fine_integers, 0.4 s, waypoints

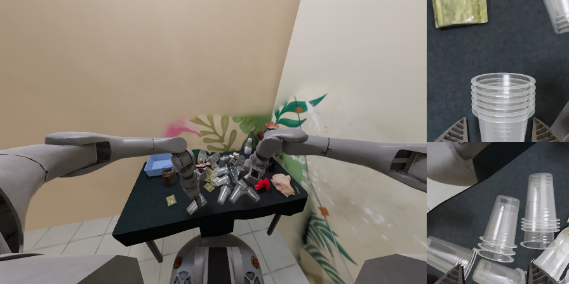R 360 -160 156, 25 11 -96, 40 89 21, 64. L 305 125 50, 7 -7 -100, -73 -69 -1, 64. Base. Camera -117 25 698, 86 0 -50, 0 -100 0
36019,-16043,15620,6327,28427,2425,6397,30480,12460,5008,28523,-12254,1460,6350,0,0,0

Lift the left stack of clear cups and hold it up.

36019,-16036,15641,6316,28429,2409,6462,30378,12522,2936,28549,-12311,1408,6335,-3,-1,1
